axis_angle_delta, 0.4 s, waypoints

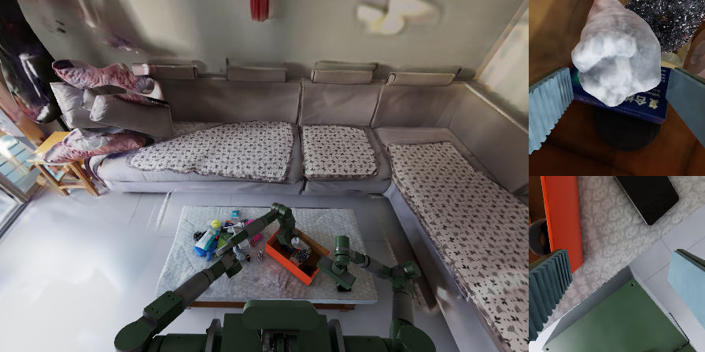R 318 -290 175, 14 -11 -98, -64 -77 0, 70. L 549 -140 84, -14 -40 -91, -94 34 0, 70. Camera -75 43 1275, 68 -1 -73, 1 -100 2

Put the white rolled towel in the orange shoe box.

right position: 0.1 0.2 0.0; rotation: 0.40 0.79 0.46 0.3
left position: -0.3 -0.3 0.2; rotation: -0.34 0.73 -0.59 0.4; gripper: 6.9
